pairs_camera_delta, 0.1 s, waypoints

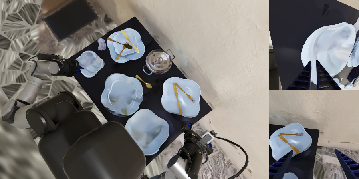R 338 209 855, 54 -44 72, 73 67 -13, 103. L -356 -138 1128, 36 -11 93, 61 -72 -33, 13. Camera 1098, 0 -25 -97

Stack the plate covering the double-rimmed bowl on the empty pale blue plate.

L: position x=+0 y=-1 z=+0 rotation rx=+0.2 ry=-0.3 rz=+0.1 grip=+4
